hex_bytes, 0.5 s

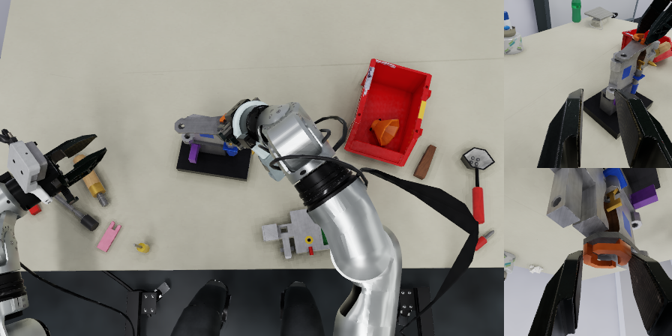R -32 655 248, -37 87 33, -69 -2 -72, 34. L -237 640 205, 77 11 63, 63 -2 -78, 24. Camera 823, 0 97 26, 100 0 0

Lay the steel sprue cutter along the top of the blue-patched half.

80780480E800800800C2E800800800800800800B3B
